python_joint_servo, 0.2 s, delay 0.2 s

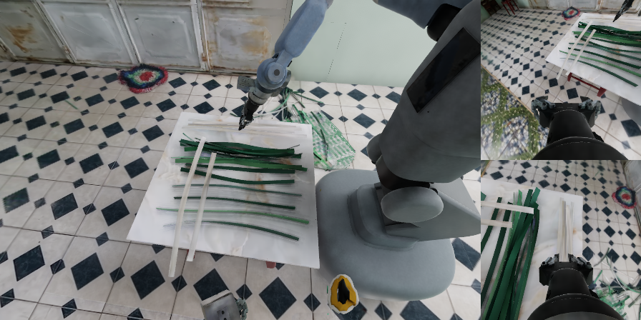R joints 37 48 -101 96 136 -17 44, 538 -241 19, 35 -9 -93, 7 -99 12, 29. L joints -50 -13 96 -85 -43 20 45, 532 434 152, 39 -28 -87, -82 -53 -20, 103. Camera 448 457 722, 7 -59 -80, -99 -13 0
right.servo_j([0.640, 0.844, -1.763, 1.675, 2.367, -0.304, 0.777])
right.gripper.move(0.029)
left.servo_j([-0.881, -0.219, 1.670, -1.485, -0.753, 0.347, 0.791])
left.gripper.move(0.103)

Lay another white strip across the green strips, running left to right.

right.servo_j([0.640, 0.845, -1.763, 1.673, 2.367, -0.304, 0.775])
right.gripper.move(0.000)
